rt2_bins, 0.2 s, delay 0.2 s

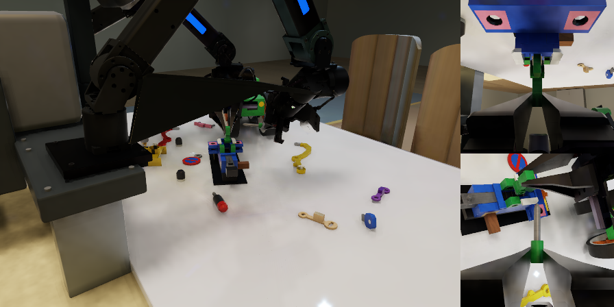R 396 -169 144, 9 74 -67, 61 49 62, 12. L 340 -93 122, -41 -69 -59, 86 -51 0, 11. Camera -146 -737 383, 56 74 -37, 79 -61 0

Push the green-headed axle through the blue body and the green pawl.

0 131 135 114 132 123 146 255 128 128 128 128 128 128 255
